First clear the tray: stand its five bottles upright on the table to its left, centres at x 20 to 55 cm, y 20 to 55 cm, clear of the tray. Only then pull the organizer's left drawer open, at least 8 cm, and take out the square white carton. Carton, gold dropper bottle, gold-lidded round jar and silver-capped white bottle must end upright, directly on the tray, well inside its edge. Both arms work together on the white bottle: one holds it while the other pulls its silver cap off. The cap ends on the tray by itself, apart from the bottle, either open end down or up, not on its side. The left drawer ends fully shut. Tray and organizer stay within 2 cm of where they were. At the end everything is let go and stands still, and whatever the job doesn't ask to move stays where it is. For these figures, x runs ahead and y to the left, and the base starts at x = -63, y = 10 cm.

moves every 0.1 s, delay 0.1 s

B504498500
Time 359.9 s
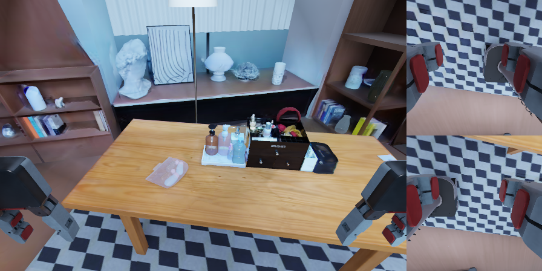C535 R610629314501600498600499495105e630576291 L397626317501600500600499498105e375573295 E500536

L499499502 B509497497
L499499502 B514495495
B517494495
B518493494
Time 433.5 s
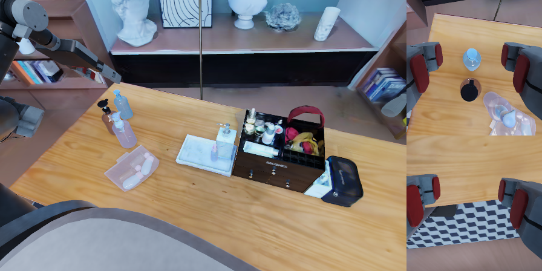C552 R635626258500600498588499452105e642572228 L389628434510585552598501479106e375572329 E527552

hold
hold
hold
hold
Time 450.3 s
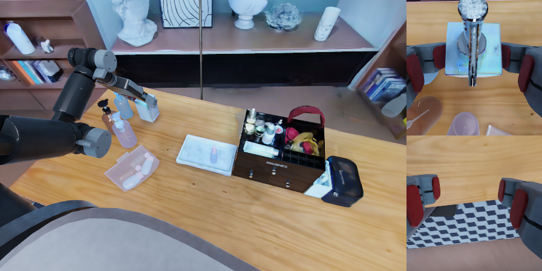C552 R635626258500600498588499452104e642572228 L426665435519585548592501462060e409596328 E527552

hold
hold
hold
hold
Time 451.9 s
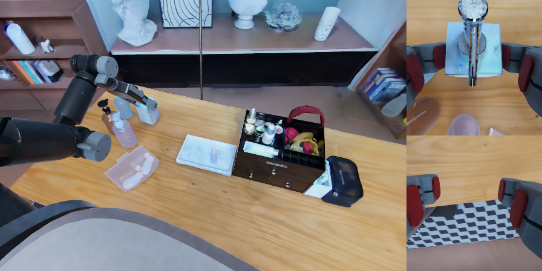C552 R635626258500600498588499452105e642572228 L425669435519585549592501462068e409598326 E527552

L500499500500500500522
L500499500500500500510
L499492496
L498485493
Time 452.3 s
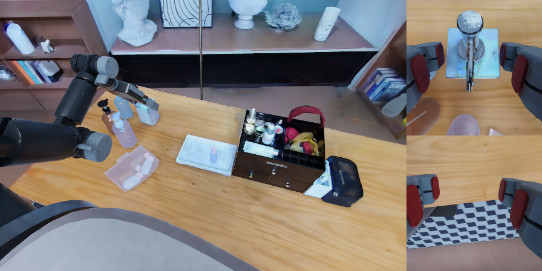C552 R635626258500600498588499452105e642572228 L425668434519585549592502462100e409598326 E527552

L497483493
L497483493
L497468491500500500509
L496453489500500500508
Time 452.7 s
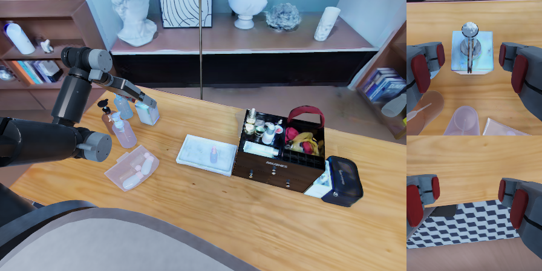C552 R635626258500600498588499452105e642572228 L424660430519585549592501462102e409598327 E527552

L496448491
L496448490
L496448490
L496447491
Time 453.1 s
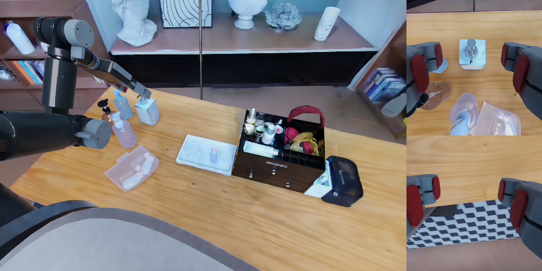C552 R635626258500600498588499452105e642572228 L422638425519585549592501462106e409591332 E527552

L496447490
L496447490
L498470496
L500492500
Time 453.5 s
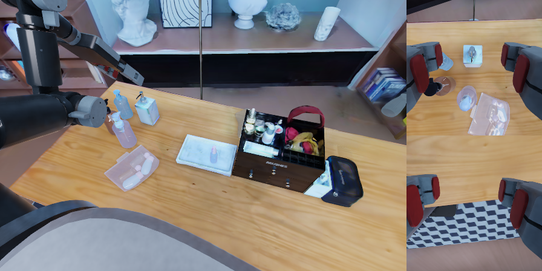C552 R635626258500600498588499452105e642572228 L420617421519585549592502462106e409580338 E527552

hold
hold
hold
hold
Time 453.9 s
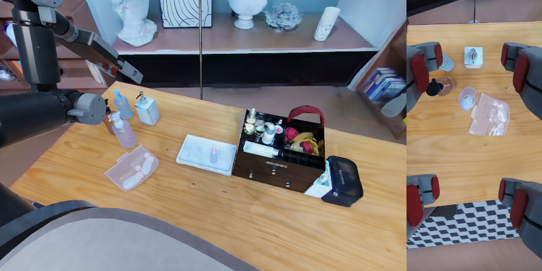C552 R635626258500600498588499452105e642572228 L420616421519585550593502462106e409578338 E527552

hold
hold
hold
hold
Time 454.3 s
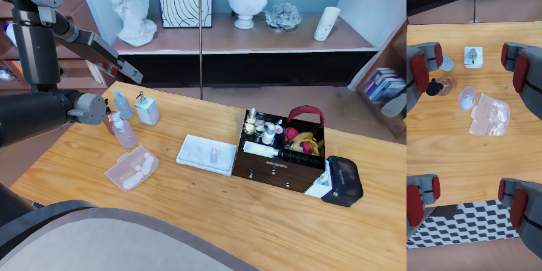C552 R635626258500600498588499452104e642572228 L420616421519585550593502462106e409578338 E527552

hold
hold
hold
hold
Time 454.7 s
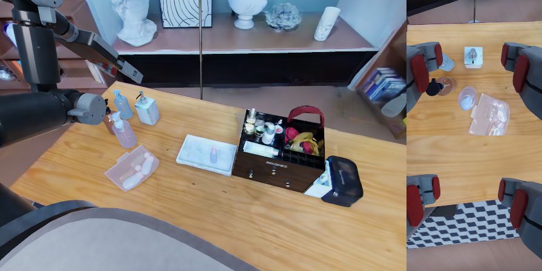C552 R635626258500600498588499452105e642572228 L420616421519585550593502462106e409578338 E527552

hold
hold
hold
hold
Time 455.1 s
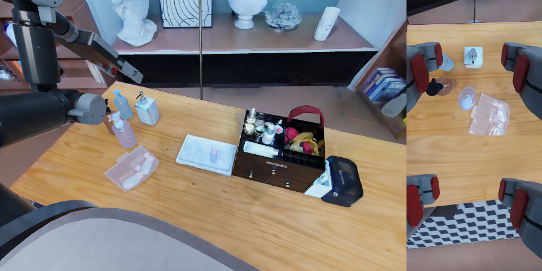C552 R635626258500600498588499452105e642572228 L420616421519585550593502462106e409578338 E527552

hold
hold
hold
hold
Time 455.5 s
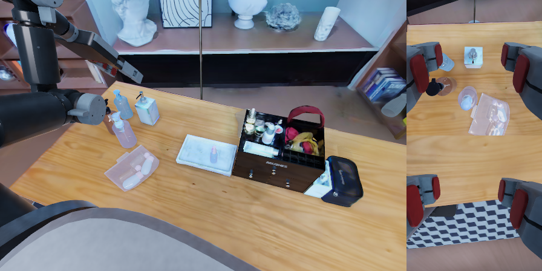C552 R635626258500600498588499452104e642572228 L420616421519585550593502462106e409578338 E527552

hold
hold
hold
hold
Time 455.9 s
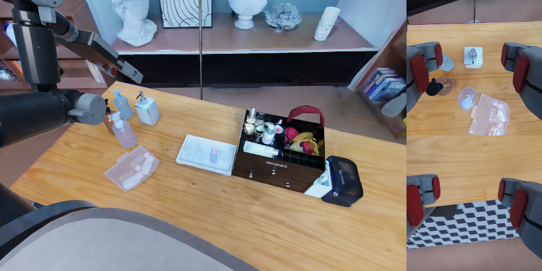C552 R635626258500600498588499452105e642572228 L420616421519585550593502462106e409578338 E527552

hold
hold
hold
hold
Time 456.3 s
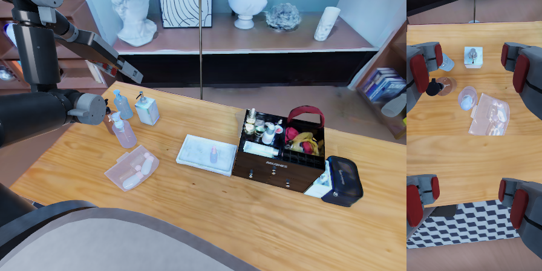C552 R635626258500600498588499452105e642572228 L420616421519585550593502462106e409578338 E527552

hold
hold
hold
hold
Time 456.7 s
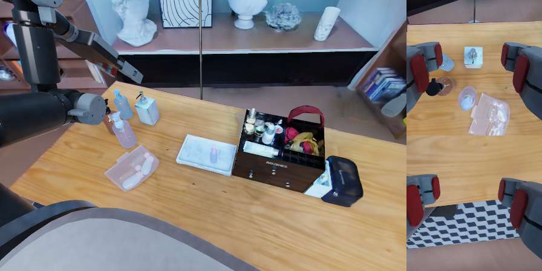C552 R635626258500600498588499452104e642572228 L420616421519585550593502462106e409578338 E527552

hold
hold
hold
hold
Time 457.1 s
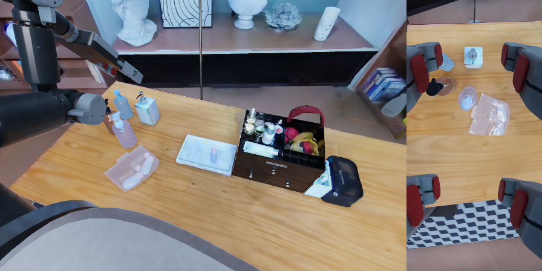C552 R635626258500600498588499452105e642572228 L420616421519585550593502462106e409578338 E527552

hold
hold
hold
hold
